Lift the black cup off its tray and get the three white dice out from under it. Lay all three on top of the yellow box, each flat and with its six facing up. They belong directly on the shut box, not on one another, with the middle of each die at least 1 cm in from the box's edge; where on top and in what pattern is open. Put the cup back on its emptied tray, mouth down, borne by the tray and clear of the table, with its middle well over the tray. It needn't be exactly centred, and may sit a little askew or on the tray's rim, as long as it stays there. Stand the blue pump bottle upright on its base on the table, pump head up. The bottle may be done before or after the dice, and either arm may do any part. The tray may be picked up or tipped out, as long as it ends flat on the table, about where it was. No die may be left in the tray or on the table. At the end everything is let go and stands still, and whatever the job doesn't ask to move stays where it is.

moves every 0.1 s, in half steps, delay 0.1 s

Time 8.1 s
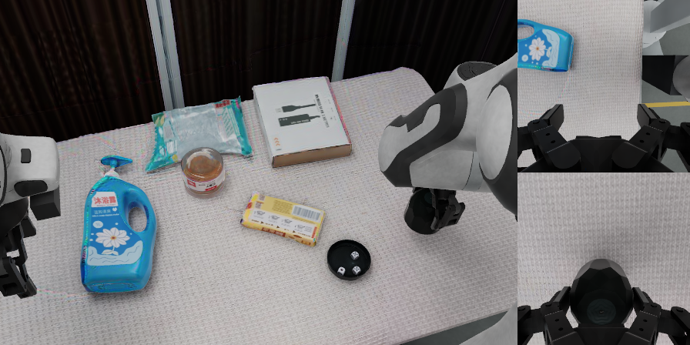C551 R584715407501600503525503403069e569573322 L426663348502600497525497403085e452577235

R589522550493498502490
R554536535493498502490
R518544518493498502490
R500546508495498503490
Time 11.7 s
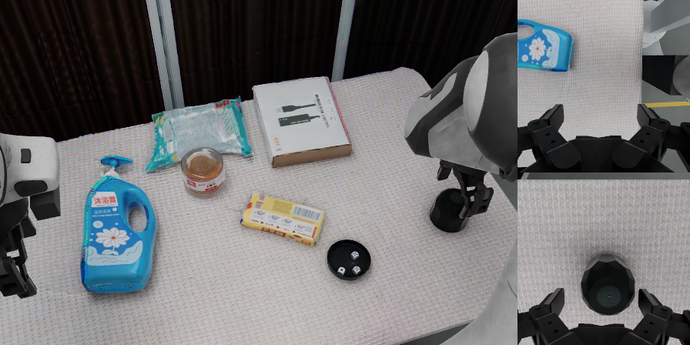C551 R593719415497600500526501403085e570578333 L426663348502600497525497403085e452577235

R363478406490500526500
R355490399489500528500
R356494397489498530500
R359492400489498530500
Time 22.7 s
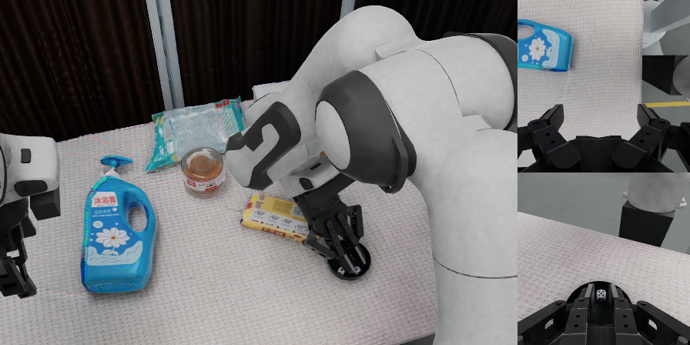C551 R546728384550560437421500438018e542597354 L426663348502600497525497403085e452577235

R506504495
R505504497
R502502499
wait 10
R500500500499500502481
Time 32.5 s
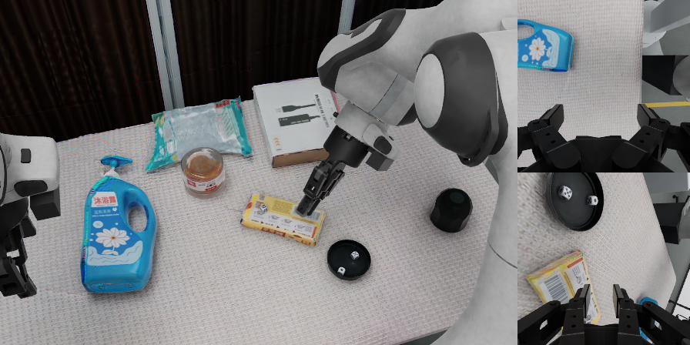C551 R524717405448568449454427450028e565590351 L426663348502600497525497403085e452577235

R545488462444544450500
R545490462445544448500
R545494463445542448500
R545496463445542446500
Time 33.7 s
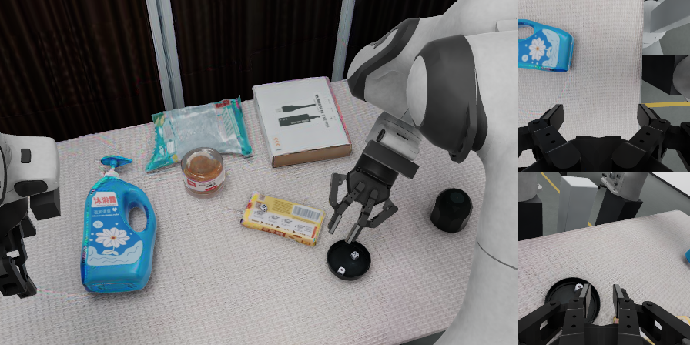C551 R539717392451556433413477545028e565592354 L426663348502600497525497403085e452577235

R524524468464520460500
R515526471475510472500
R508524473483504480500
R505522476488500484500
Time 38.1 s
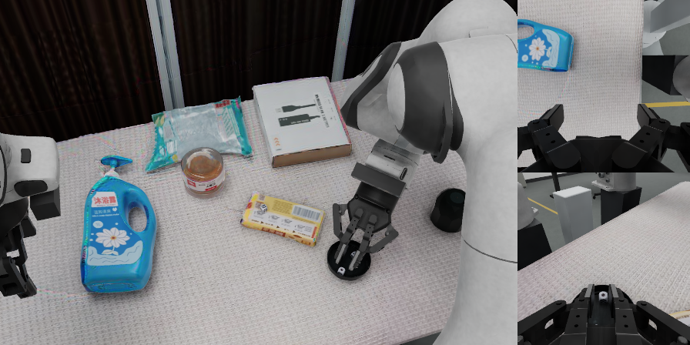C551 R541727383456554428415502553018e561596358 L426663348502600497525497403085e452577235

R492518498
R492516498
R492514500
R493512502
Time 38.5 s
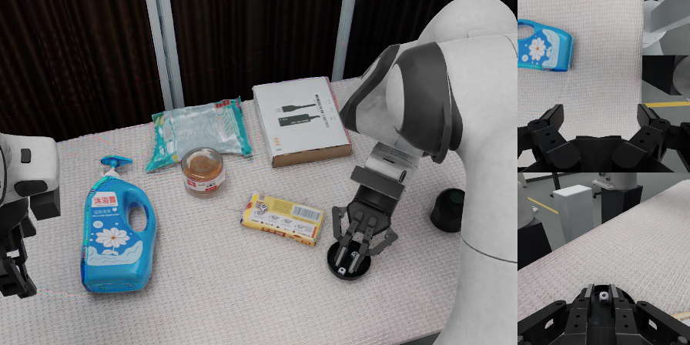C551 R541727383457554428415502553018e561596358 L426663348502600497525497403085e452577235

R493512502
R493512502
R493512502
R493510502
R493510502
R493510504
R494508505
R494508505
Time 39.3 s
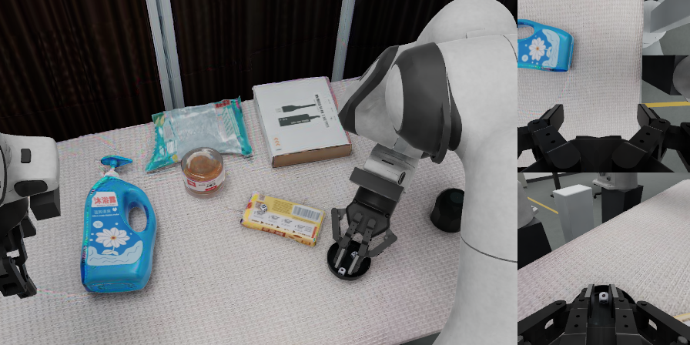C551 R540728382457554427415502552018e561597359 L426663348502600497525497403085e452577235

R496506505
R496506505
R496506505
R496506505
R496506505
R496506505
R496506507
R496504507
R496502507
R498500508
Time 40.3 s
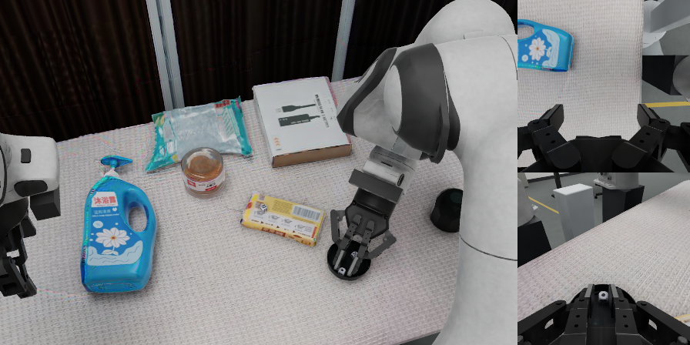C551 R540729382457553427414501552018e561598359 L426663348502600497525497403085e452577235

R498498508
R498498508
R498498506
R498498506
R499498504
R499498504
R499498504
R499498504
R499498504
hold
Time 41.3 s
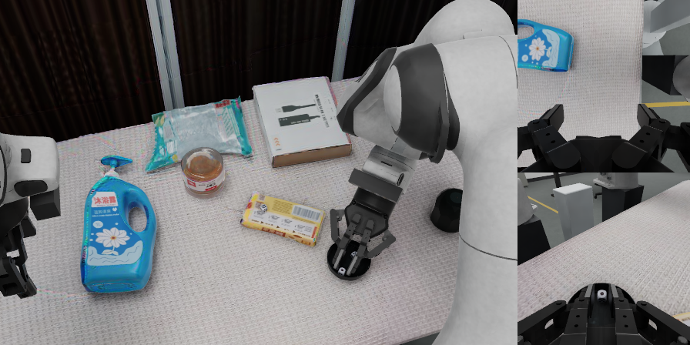C551 R540729383456553428415501552018e561598359 L426663348502600497525497403085e452577235

hold
hold
hold
hold
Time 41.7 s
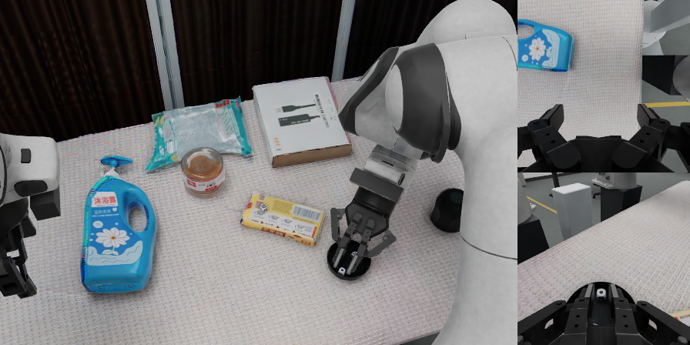C551 R540729383456553428415500552018e561598359 L426663348502600497525497403085e452577235

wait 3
R500498500500500500481
R501498498500500500481
R501498498500500500486
R501498498500500500490
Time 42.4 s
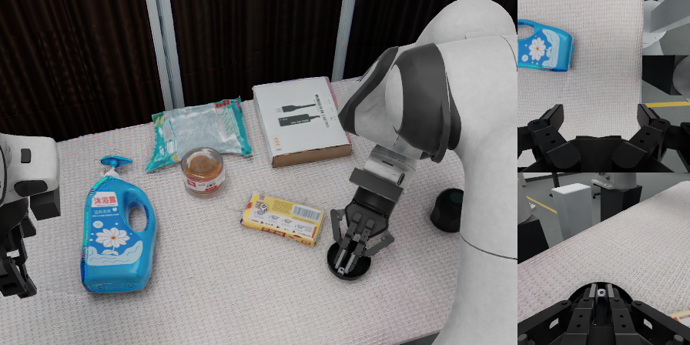C551 R540729383456553428415500552010e561598359 L426663348502600497525497403085e452577235

R501498498500500500490
R501498498500500500490
R500492500
R502486501
R503470503
R505456506
R502436513512492510490
R502420520526484518490
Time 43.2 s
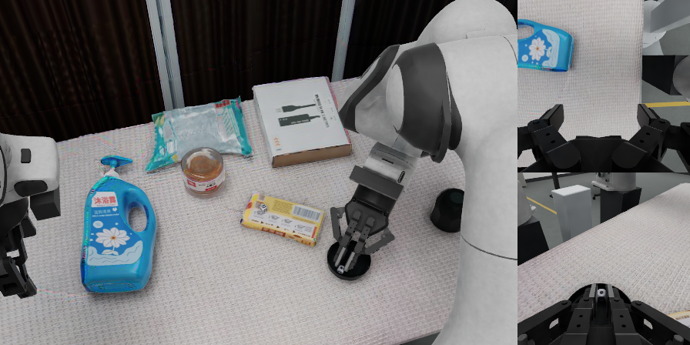C551 R539727384455553428415498552010e562596358 L426663348502600497525497403085e452577235

R497422522539476529490
R494430519550470534490
R492444512555466538490
R491460508559464539490
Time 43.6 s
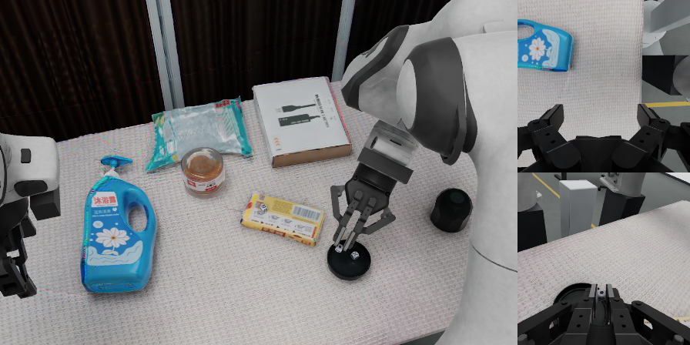C551 R538717391454559434411473537010e563591352 L426663348502600497525497403085e452577235

R490472505560464537490
R488476507560464537490
R485480508562462536490
R485480508563462534490
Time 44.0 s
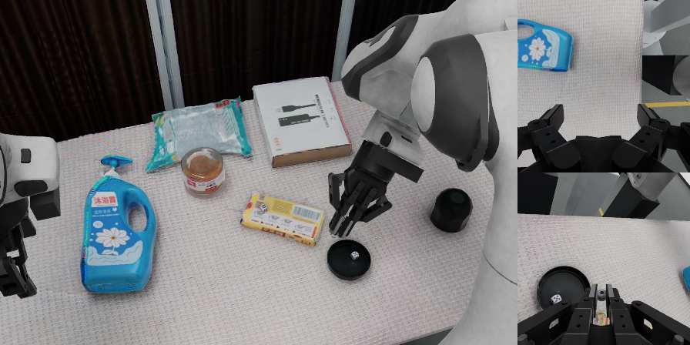C551 R536714394453567443415447508010e564585346 L426663348502600497525497403085e452577235

R484482510563460532490
R487482509564460530490
R487484509563458528490
R489486509563458526490
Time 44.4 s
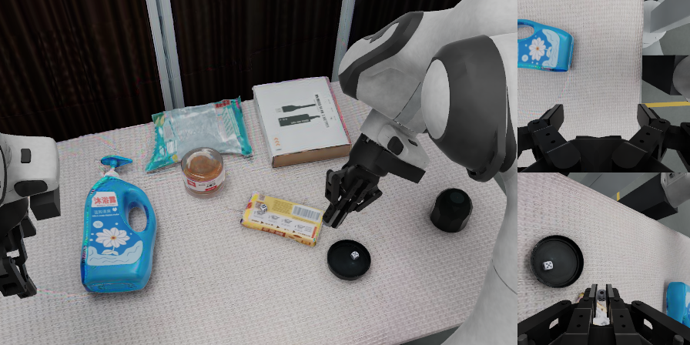C551 R533712398451574455428436473010e564582340 L426663348502600497525497403085e452577235

R489488509564456524490
R489490509564456522490
R489492509565454520490
R489494509566454518490
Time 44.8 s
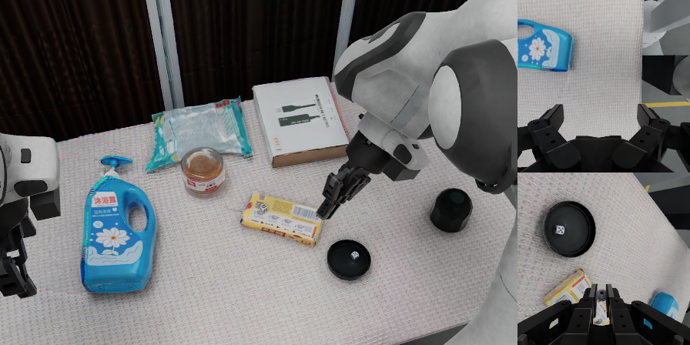C551 R530712402449580468447441439010e564579336 L426663348502600497525497403085e452577235

R491498510565452514490
R491500510565452512490
R491502510564452509490
R491502510565450507490
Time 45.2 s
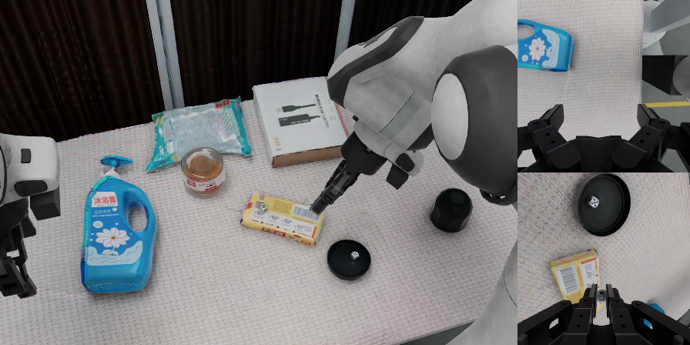C551 R528713406448583481471461413010e563577333 L426663348502600497525497403085e452577235

R493508510565450507490
R493512510565450505490
R498524506551462503490
R502534501537472501490
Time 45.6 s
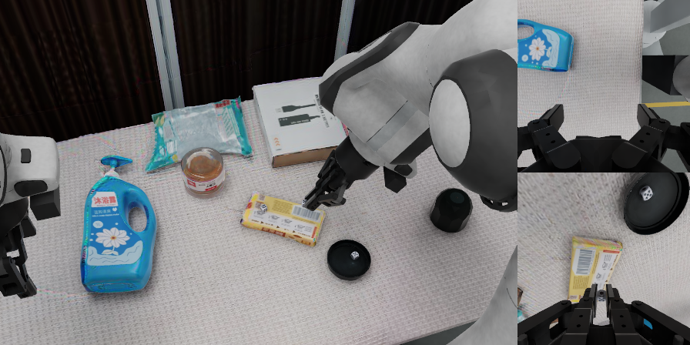C551 R525715409446584494495490401010e562577332 L426663348502600497525497403085e452577235

R507540496521484498490
R507546496514492496490
R507542496507496496490
R507536496506498495490
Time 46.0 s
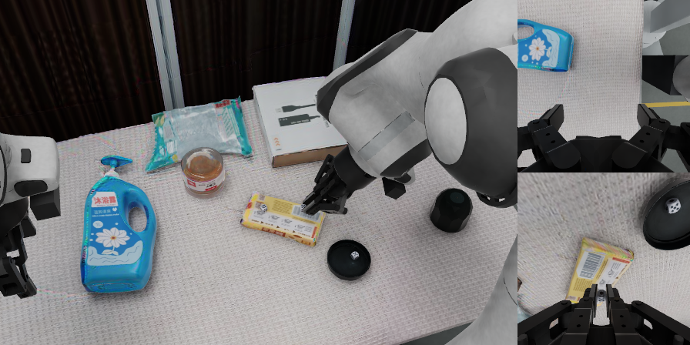C551 R525720409446584498501498400010e562578335 L426663348502600497525497403085e452577235

R507530498
R506526502
R505524504
R503524503
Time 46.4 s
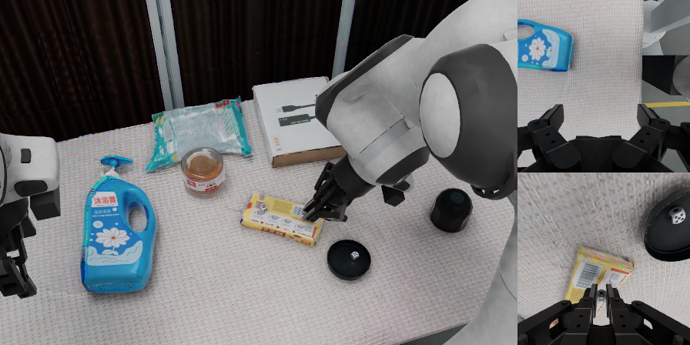C551 R525723408446584498502499400010e561580337 L426663348502600497525497403085e452577235

R503520505
R503514505
R504510507
R504506507
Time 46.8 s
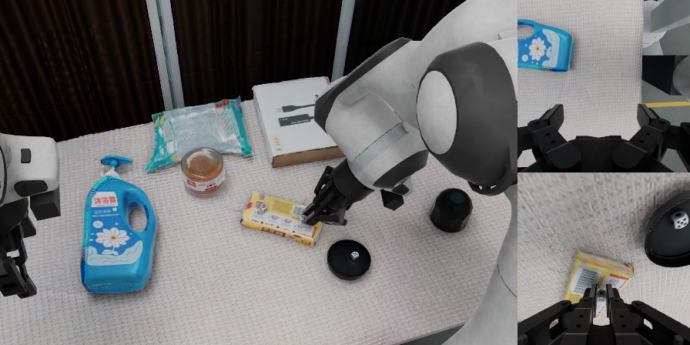C551 R525725408446584498502498400010e561580339 L426663348502600497525497403085e452577235

R504504507
R504504507
R503504505
R503506505
R503506505
R505506506
R505506506
R505506506
R505506506
R505506506
R503504503
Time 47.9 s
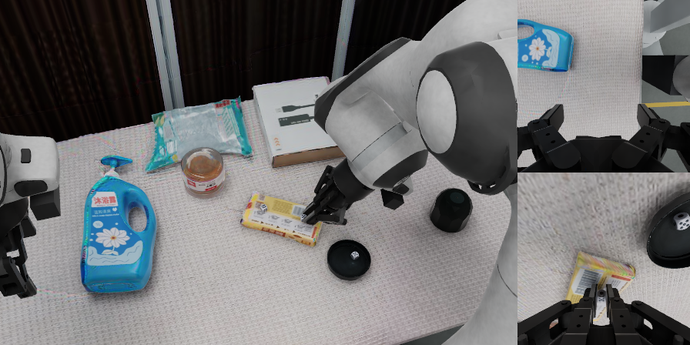C551 R526726409447585498502499400010e561581339 L426663348502600497525497403085e452577235

hold
hold
hold
hold
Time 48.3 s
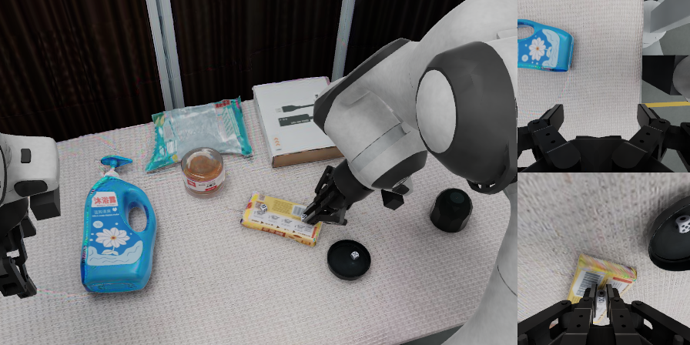C551 R526726409447585499502500400010e561581339 L426663348502600497525497403085e452577235

R500500500500500500518
R500500500500500500518
R500500500500500500517
R500500500500500500507
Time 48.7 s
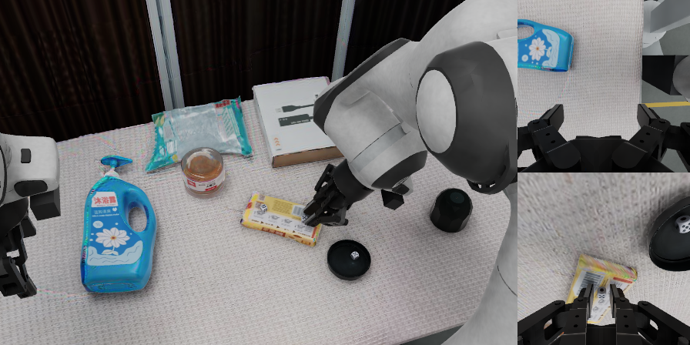C551 R526726409447585499502500400028e561581339 L426663348502600497525497403085e452577235

R500490500
R502478501
R502454499500500492500
R503428497499500483500
R500426494498502464500
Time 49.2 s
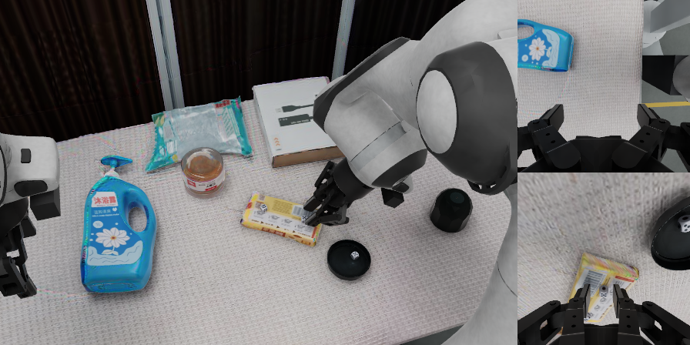C551 R526724410449586499503501400028e561580337 L426663348502600497525497403085e452577235

R491432489499502448500
R483450480499504441500
R480464475502504440500
R487476475502506440500
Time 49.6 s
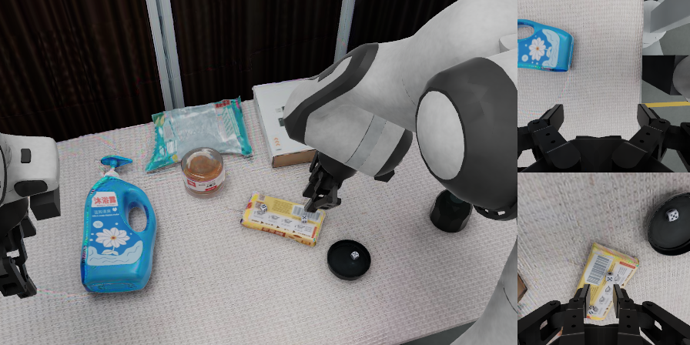C551 R524716411473596498505499400028e558577331 L426663348502600497525497403085e452577235

R496482480502506440500
R501482484503508434500
R499480489503508430500
R495480494502508423500
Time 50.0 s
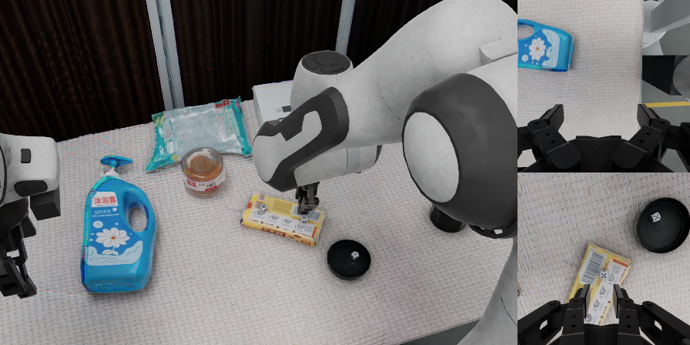C551 R521715409504600499506499400028e553576329 L426663348502600497525497403085e452577235

R493480502504508418500
R491488508507508414500
R492494514508508412500
R492500519510508411500
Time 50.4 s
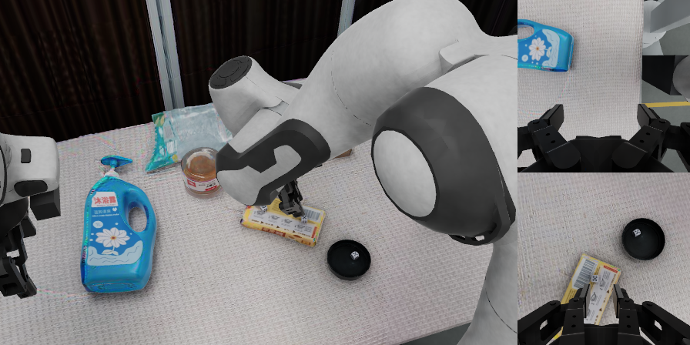C551 R518712406542591499506496400028e545580331 L426663348502600497525497403085e452577235

R494504525510506411500
R501514530513506424500
R511524533512506439500
R521524534513506458500
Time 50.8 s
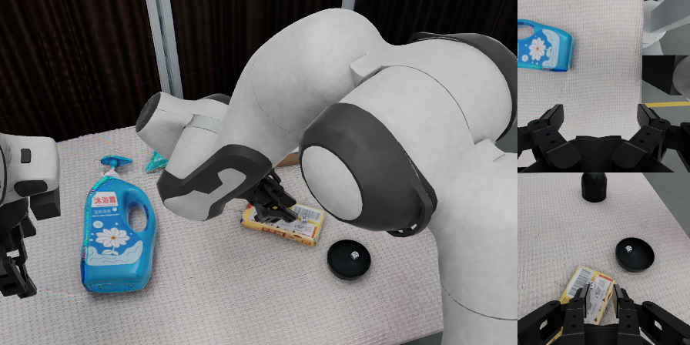C551 R516716405571571499504494400028e533589339 L426663348502600497525497403085e452577235

R528516532513506472500
R529504530514504481500
R528496525515504486500
R521486521514502488500
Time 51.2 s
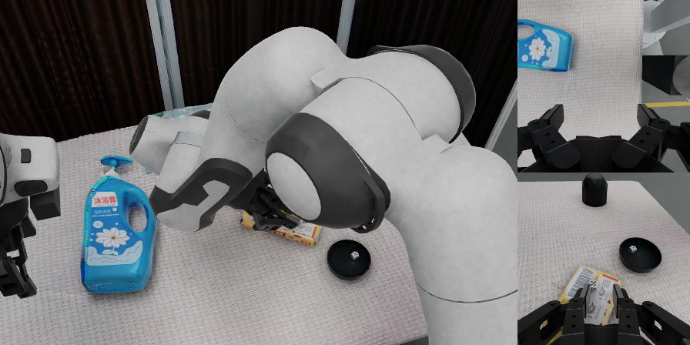C551 R518722406576565498503494400028e528596344 L426663348502600497525497403085e452577235

R515482519514502488500
R513480519514500490500
R513478519514500490500
R514478517514502490500
R512478516514502490500
R512478516514502490500
R512478516514502490500
R514480517514502490500
R514480517514502490500
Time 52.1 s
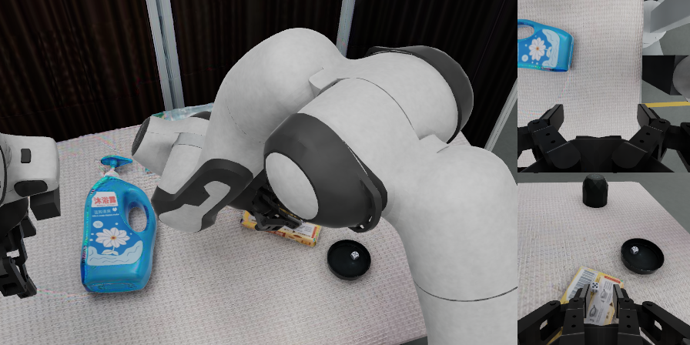C551 R519722407576565498502495400028e527596345 L426663348502600497525497403085e452577235

R511480512511500491500
R510482509511500491500
R508482509509500490500
R508482509509500492500
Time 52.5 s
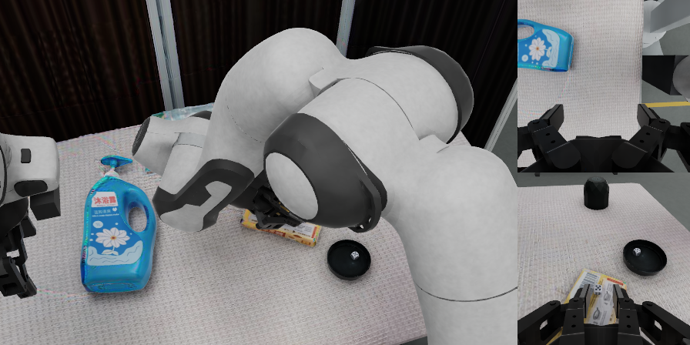C551 R519722408577564499502496400028e527596344 L426663348502600497525497403085e452577235

R510482507509500492500
R510484509509502492500
R510484509509502492500
R510484509509502492500
R508484507509500492500
R508484507509500492500
R506486506506500494500
R507486504506500494500
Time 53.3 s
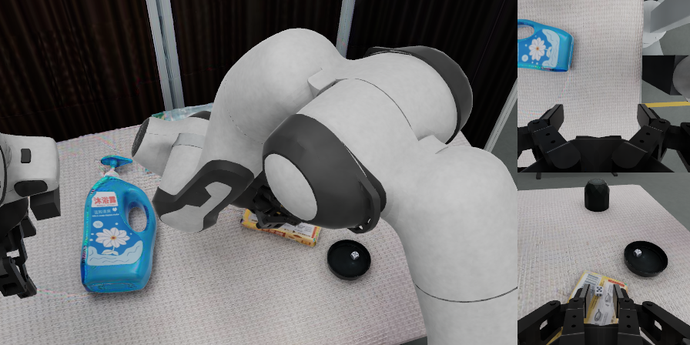C551 R520721408577564500502497400028e527596344 L426663348502600497525497403085e452577235

R506486506506500494500
R506486506506500494500
R505488506506500495500
R505488504506500495500
R505488504506500495500
R505488504506500495500
R505488504506500495500
R505488504506500495500
R505488504504500495500
R503490503
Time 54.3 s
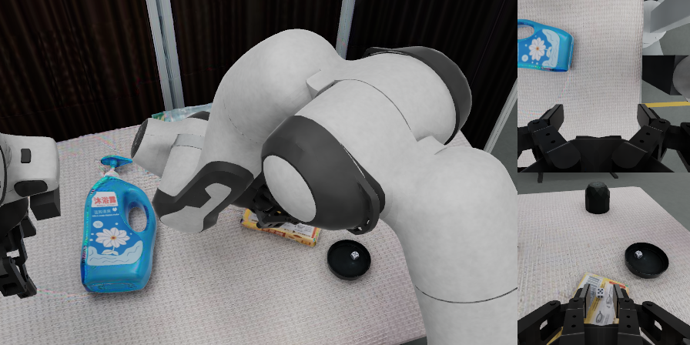C551 R520721408578562501502499400028e527596344 L426663348502600497525497403085e452577235

R502494501
R502496501
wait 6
R504506501500502500500
R506512500500504500500
R510518501
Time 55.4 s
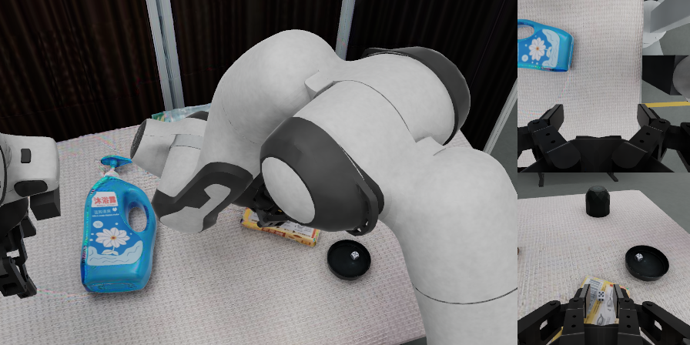C551 R521720409579561501502500400028e526596344 L426663348502600497525497403085e452577235

R511524499
R509526499
R507528498
R506530500
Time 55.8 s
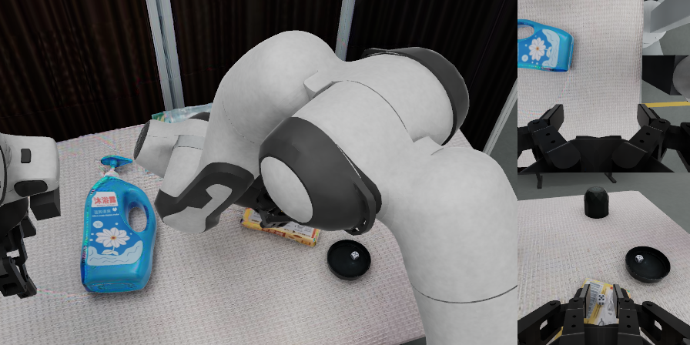C551 R522721409580560500500500400028e526597344 L426663348502600497525497403085e452577235

R504528501
R503528503
R503528503
R501526504
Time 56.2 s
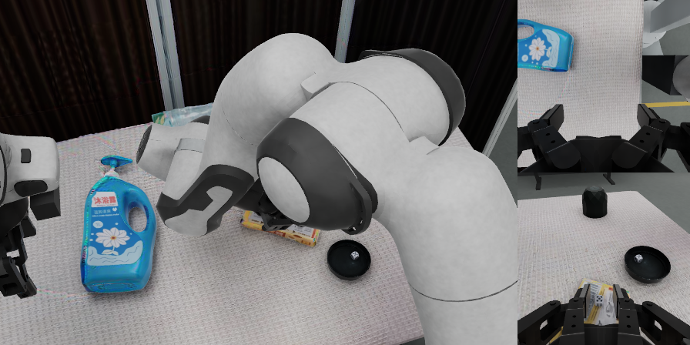C551 R523723408580559500500499400028e526598345 L426663348502600497525497403085e452577235

R501524504500500506500
R498522506500500506500
R498520506500500506500
R496520505500500506500
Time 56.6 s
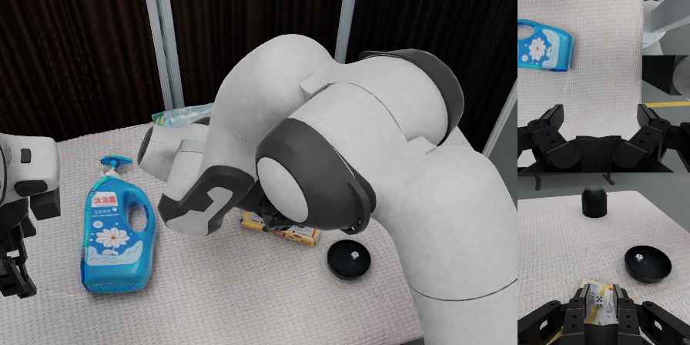C551 R524723408581559500500500400028e526598345 L426663348502600497525497403085e452577235

R496520505500500506500
R496520505500500506500
R496520505500500506500
R496520505500500506500
R499516504
R501512502
R502506501
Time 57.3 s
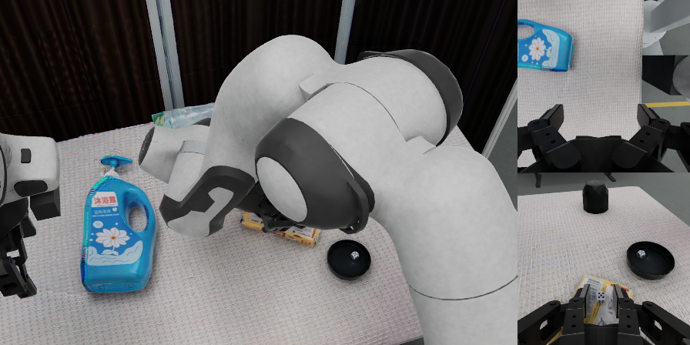C551 R523725409579561500500500400028e525598346 L426663348502600497525497403085e452577235

hold
hold
hold
R498502499499500502472
R498502499499500502472
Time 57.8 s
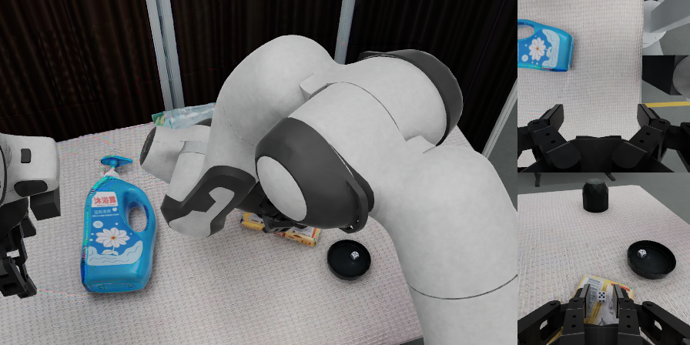C551 R523725409579561500500500400023e526599346 L426663348502600497525497403085e452577235

R501500498499500502477
R501500498500500500487
R501500498500500500490
R501500498500500500490
